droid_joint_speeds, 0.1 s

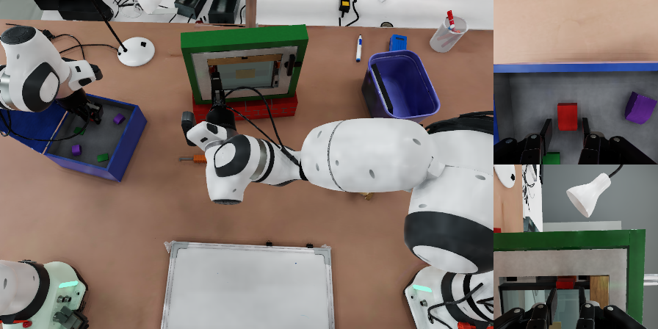R joints 62 43 1 -95 -116 112 52, 533 87 236, 99 13 -1, 1 0 100, 29. L joints -7 12 3 -138 2 150 8, 495 494 79, 0 0 -100, -24 -97 0, 38. Camera 0 2 927, 38 0 -93, 1 -100 1

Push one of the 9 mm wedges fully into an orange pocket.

[-0.01, 0.05, 0.00, 0.07, -0.01, 0.02, -0.01, 0.67, -0.01, 0.02, 0.02, 0.00, 0.04, 0.04, -0.04, 0.58]
